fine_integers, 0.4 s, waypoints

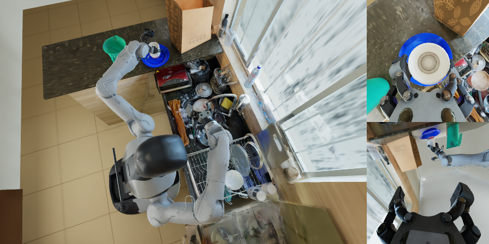R 333 238 474, -17 96 -22, -97 -13 19, 120. L 201 811 333, 42 57 -71, 81 -59 1, 89. Camera 148 -138 1361, 9 32 -94, 96 -28 0
33256,23831,47355,-14161,14457,13261,12043,20050,81149,33261,-23390,-11919,-9779,8912

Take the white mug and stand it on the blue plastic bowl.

33245,23924,47384,-14180,14496,13247,12056,19889,82029,32661,-23208,-11942,-9753,4844
